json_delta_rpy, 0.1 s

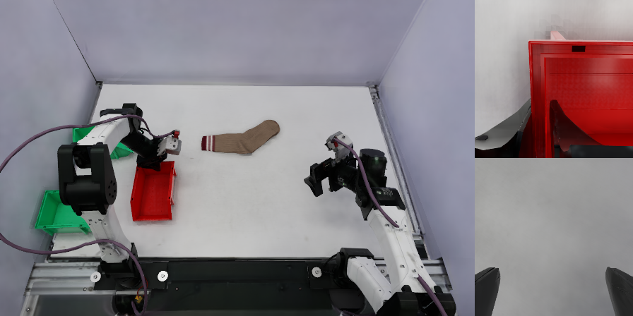R 262 -242 149, 71 48 -52, 54 -84 -3, 86. L 340 259 53, -2 -51 -86, -100 -3 4, 8. Camera -177 12 946, 52 -1 -85, -1 -100 1

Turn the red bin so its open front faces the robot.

{"left": {"position": {"x": 0.4, "y": 0.2, "z": -0.1}, "grip": 0.00}}
